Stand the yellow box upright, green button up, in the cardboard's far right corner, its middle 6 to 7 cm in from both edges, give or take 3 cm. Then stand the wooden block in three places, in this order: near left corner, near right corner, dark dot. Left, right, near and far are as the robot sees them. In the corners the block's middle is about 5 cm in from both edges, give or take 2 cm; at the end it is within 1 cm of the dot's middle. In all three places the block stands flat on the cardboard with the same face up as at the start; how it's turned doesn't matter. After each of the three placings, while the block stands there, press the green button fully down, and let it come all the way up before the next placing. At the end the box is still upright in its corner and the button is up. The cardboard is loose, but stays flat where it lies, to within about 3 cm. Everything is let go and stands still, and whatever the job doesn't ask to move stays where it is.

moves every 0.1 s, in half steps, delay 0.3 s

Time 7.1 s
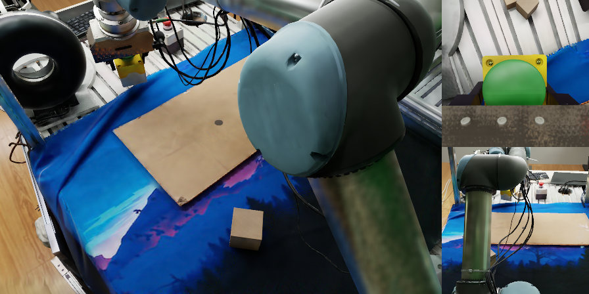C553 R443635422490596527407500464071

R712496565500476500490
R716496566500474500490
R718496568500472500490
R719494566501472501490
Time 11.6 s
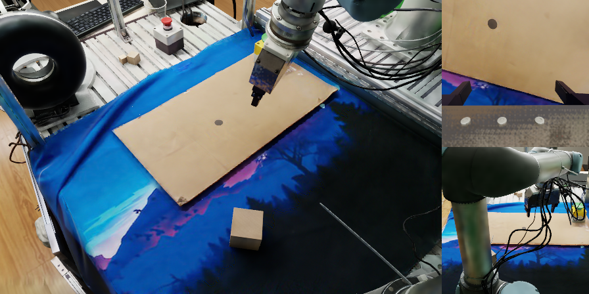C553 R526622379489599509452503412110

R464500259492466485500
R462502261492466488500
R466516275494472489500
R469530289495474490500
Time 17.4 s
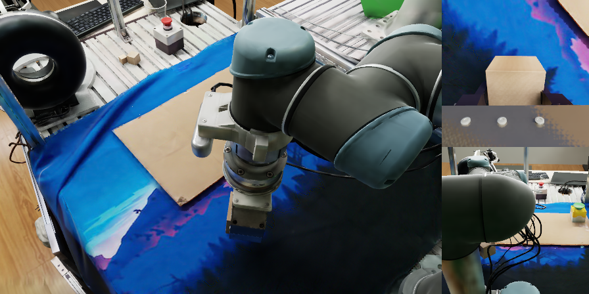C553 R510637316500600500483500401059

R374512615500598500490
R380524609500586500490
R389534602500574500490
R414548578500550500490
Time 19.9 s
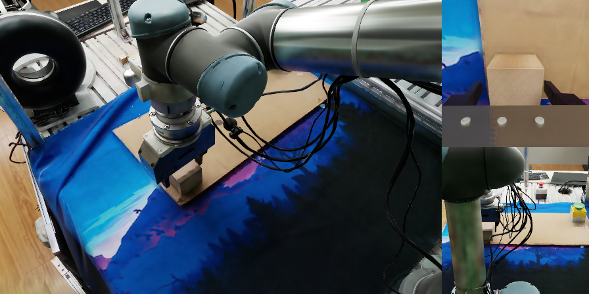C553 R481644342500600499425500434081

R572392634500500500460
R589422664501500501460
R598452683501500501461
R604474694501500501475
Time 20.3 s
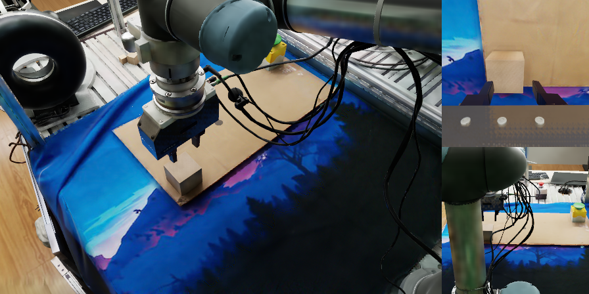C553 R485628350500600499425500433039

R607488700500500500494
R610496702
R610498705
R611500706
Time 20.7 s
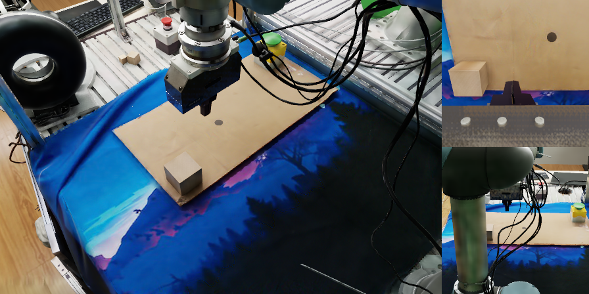C553 R497622372500600500425500433000

R611502706
R613502705
R613502705
R613502705
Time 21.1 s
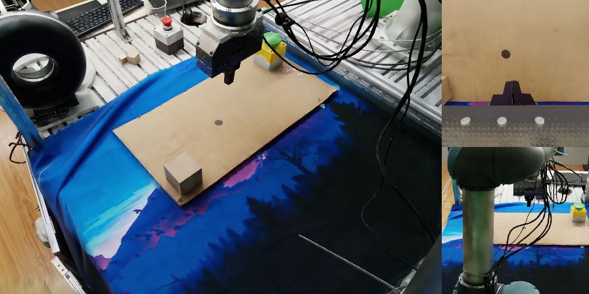C553 R509622396500600500425500433000

R611504704
R610506702
R604514688
R597522674
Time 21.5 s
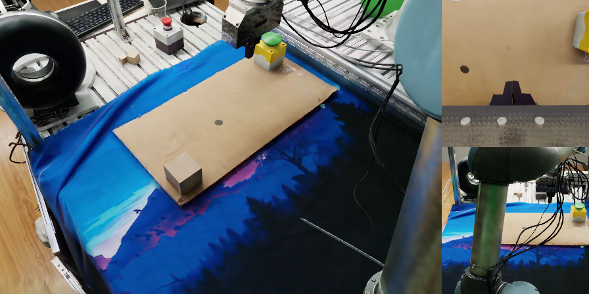C553 R522622421500600500425500433000

R581538643
R564552614
R543556575
R527556547
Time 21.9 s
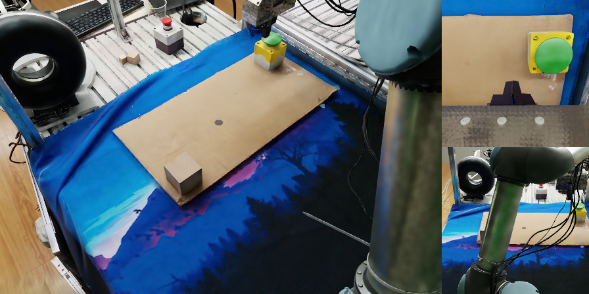C553 R534623443500600500425500433000

R515546528
R508536515
R505528507
R503526503
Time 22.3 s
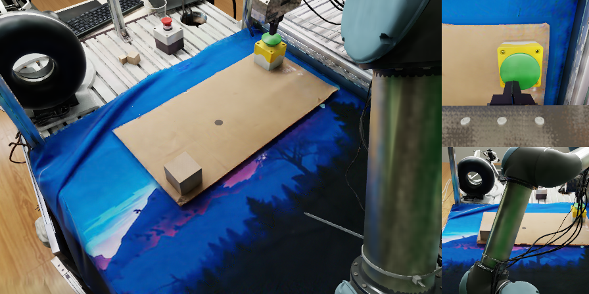C553 R539629452500600500425500433000

R503518503
R503514503
R504512501
R504508501
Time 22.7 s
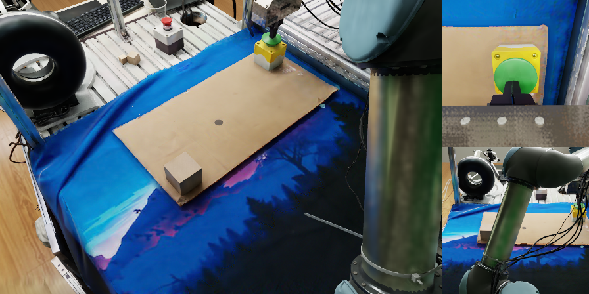C553 R539632452500600500425500433000

R503508500
R501506501
R501504501
hold
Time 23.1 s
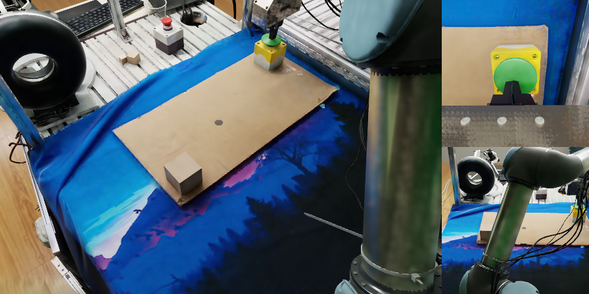C553 R539633452500600500425500433000

hold
R501482499
R500462497
R483446465500500500540
R466434436501500499540
R440438391501500499540
R419448352501500499540
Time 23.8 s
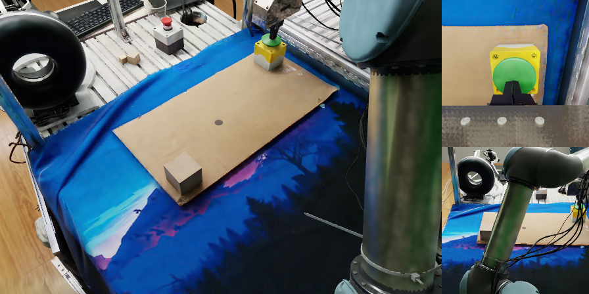C553 R540632452500600499425499433008

R407464324500498500540
R398476307501498501540
R394484299501498501540
R391488293501498501527
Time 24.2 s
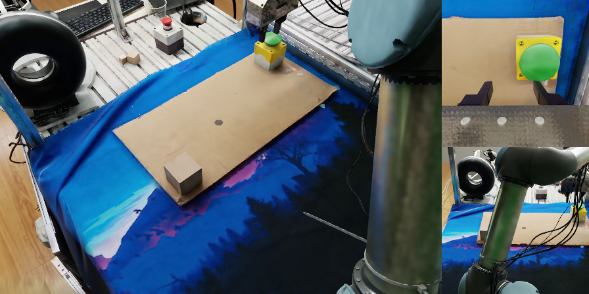C553 R532625439500600499425500433070

R390490292501498501513
R390492292
R391492291501496501500
R391494291
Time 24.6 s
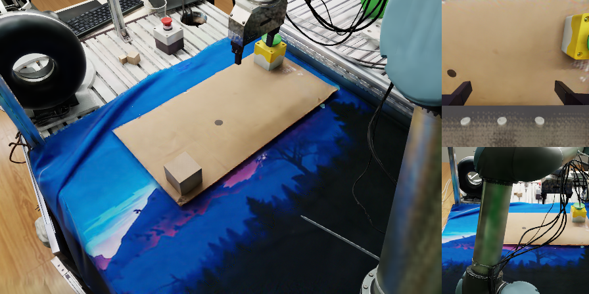C553 R520624415500600499426500433110

R391494291
R391494291
R391494291500496500500
R391494291
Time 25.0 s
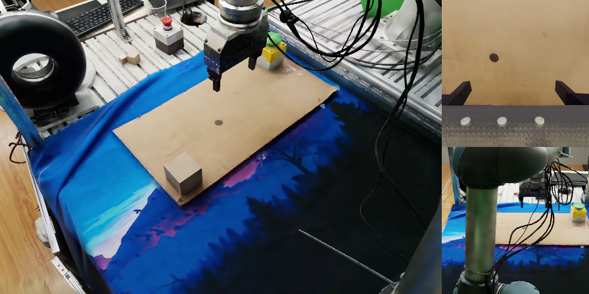C553 R506624390500600500427500432110

R397502302
R403510313
R419526343
R431540368
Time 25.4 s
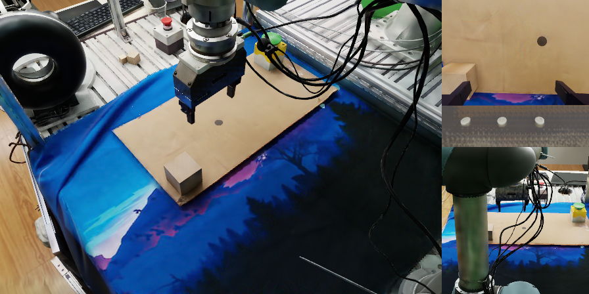C553 R493624365501600499428500431110

R451546406
R466548436
R480534463
R489522479
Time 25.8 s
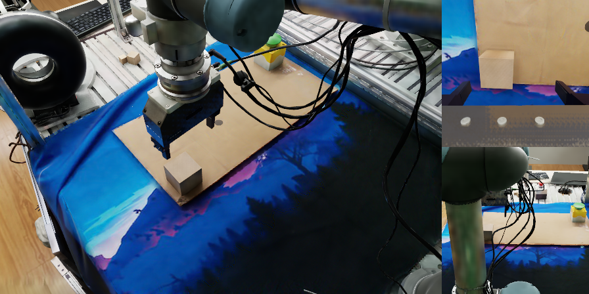C553 R484628347501600499428500431110

R494512489
R497504494
R497500497
hold
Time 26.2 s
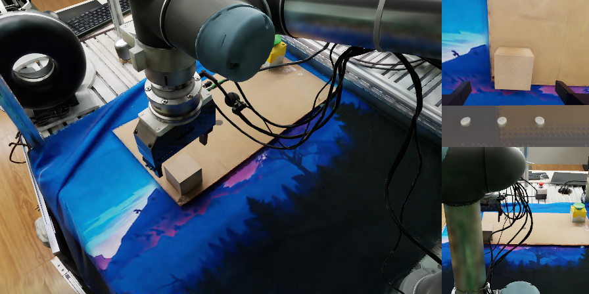C553 R482633342501600500428500431110

hold
hold
hold
hold
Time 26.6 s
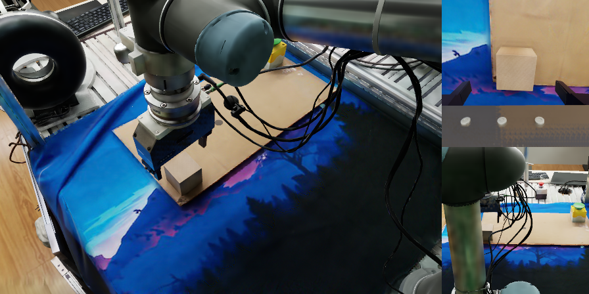C553 R481633342500600500428500431110

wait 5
R500518500501504501500
R500536500501508501500
R500558500501508501500
R500576500500510500500
R501578499500506500500
R501572499
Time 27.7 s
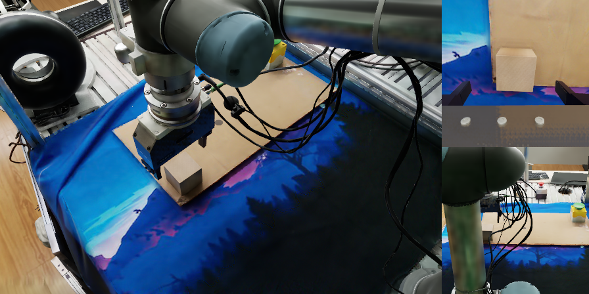C553 R481635342500600500427500432110

R501558499
R501546499
R501530499
R501520499
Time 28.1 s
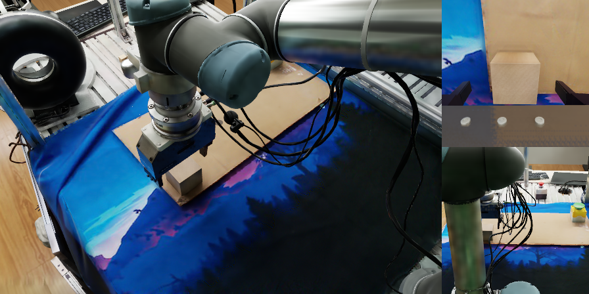C553 R481643342500600500425500434110

R501512499499500499460
R501508499499500499460
R501506499499500499460
R500504500500500500460
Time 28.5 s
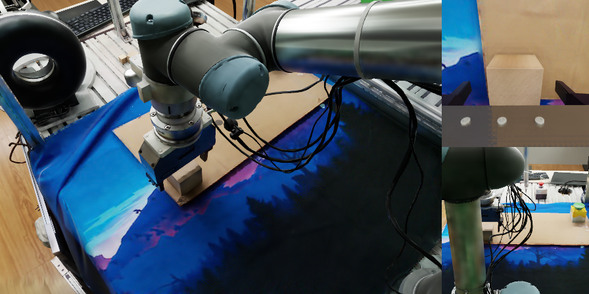C553 R481646342500600500425500434100

R500502500500500500460
R500502500500500500460
R500502500500500500460
R500502500500500500460
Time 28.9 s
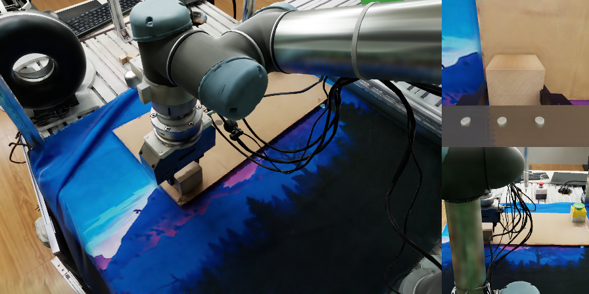C553 R482647342500600500425500434059

R500486500
R500470500
R500452500
R500434500
R497436500
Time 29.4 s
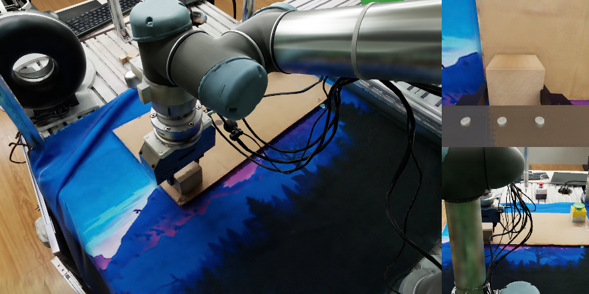C553 R482647342500600500425500434059

R497444500
R499460501
R499472501
R499482501
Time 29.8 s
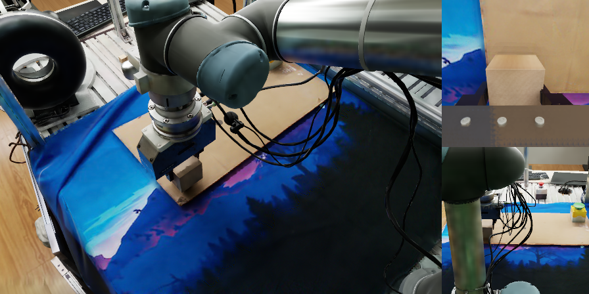C553 R482640342500600499425500434059

R500488500
R500490500
R500492500
R500496500
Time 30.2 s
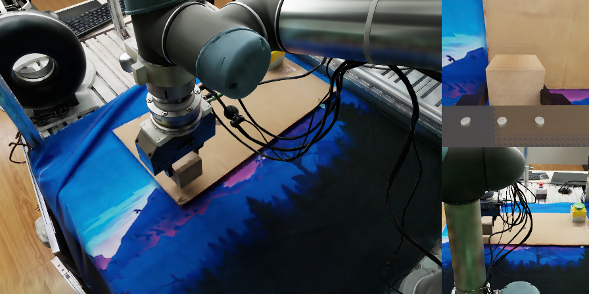C553 R482638342500600499425500434059

R499498501
hold
hold
hold
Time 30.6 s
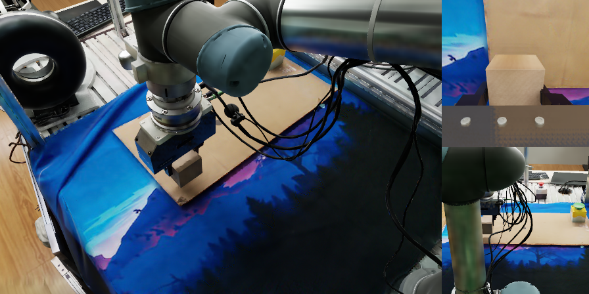C553 R482637342500600500425500434059

R516502515
R532502530
R566502558
R595502583
R623502608
R645502626
R658502638
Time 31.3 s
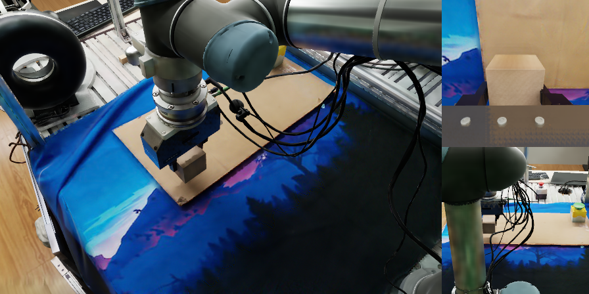C553 R486637347500600500425500434059

R664502644
R669502648
R669502648
R671502648
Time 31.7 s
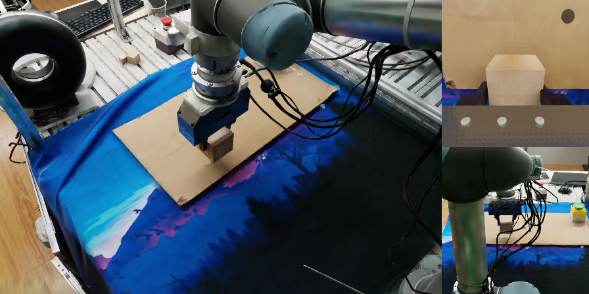C553 R503637362500600500425500434059

R671502648
R672502650
R672502650
R672502650
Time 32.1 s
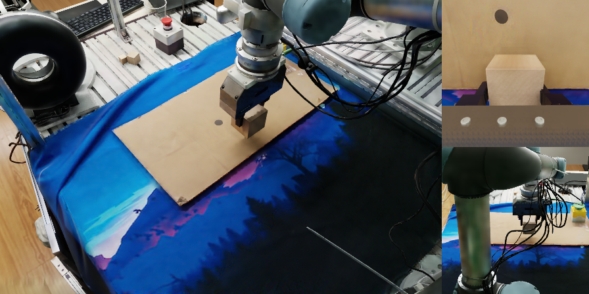C553 R524637380500600500425500434059

R672502650
R667508646
R663512642
R645524626
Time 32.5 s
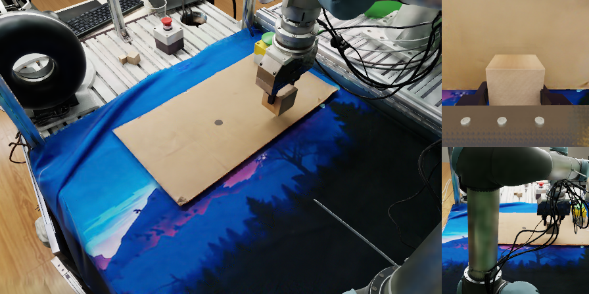C553 R544637399500600500425500434059

R630534612
R598548582
R570558560
R542556537
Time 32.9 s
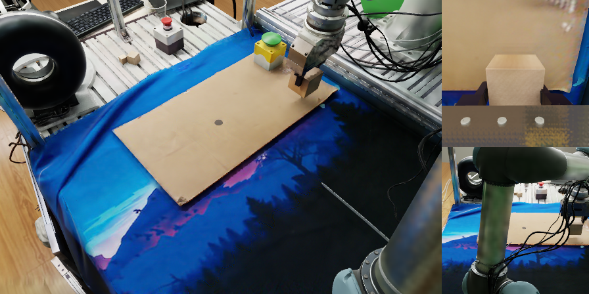C553 R563638415500600500425500434059

R525550520
R512536511
R506526503
R503516500
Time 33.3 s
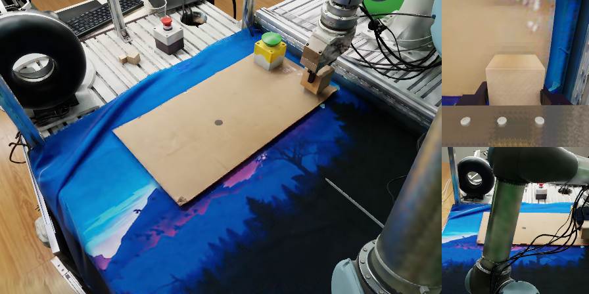C553 R571644423500600500425500434059

R501510499
R501508499
R501506499
R501504499
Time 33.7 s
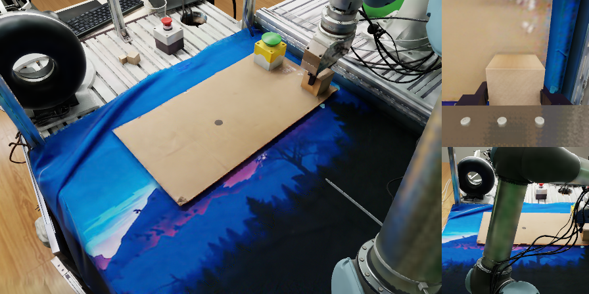C553 R571646423500600500425500434059

hold
hold
R501502499500498500523
R501500499500498500523
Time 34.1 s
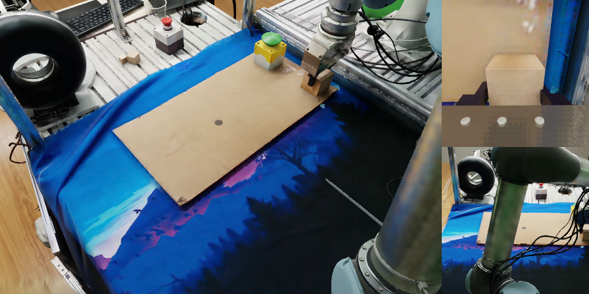C553 R571647423500600500425500434059

R501478499500500500521
R500450500500500500505
R490404507
R482362516
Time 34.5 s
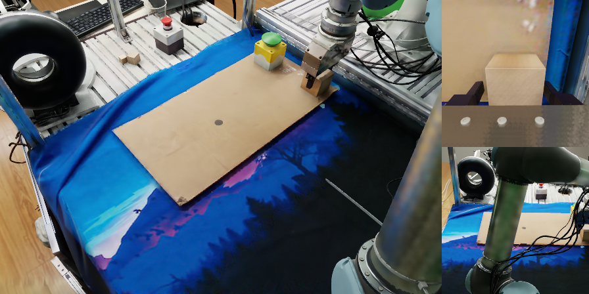C553 R571647423500600500425500433080

R448352547501500499460
R418354574501500499460
R385388606503500500460
R361426627500500500460
